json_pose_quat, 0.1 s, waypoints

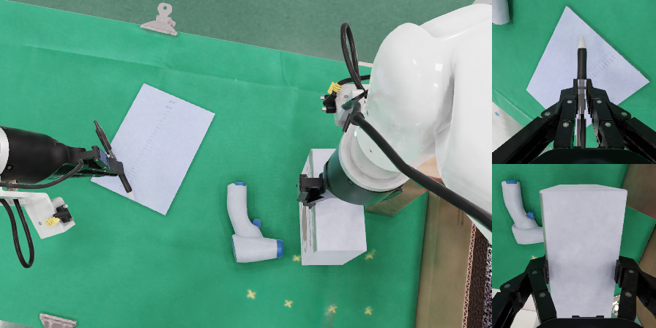R 468 -153 209, 4 1 -100, 21 -98 0, 62. L 482 201 80, 27 -41 -87, -31 82 -48, 9. Camera 283 -66 895, 29 6 -95, 21 -98 0
{"right": {"position": [0.468, -0.153, 0.209], "rotation": [0.002, -0.994, -0.108, -0.021], "gripper": 0.062}, "left": {"position": [0.482, 0.201, 0.080], "rotation": [0.094, -0.187, 0.950, -0.233], "gripper": 0.009}}

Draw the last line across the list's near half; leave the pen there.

{"right": {"position": [0.469, -0.152, 0.209], "rotation": [0.003, -0.994, -0.109, -0.019], "gripper": 0.022}, "left": {"position": [0.528, 0.209, 0.086], "rotation": [0.207, 0.075, 0.958, -0.181], "gripper": 0.000}}
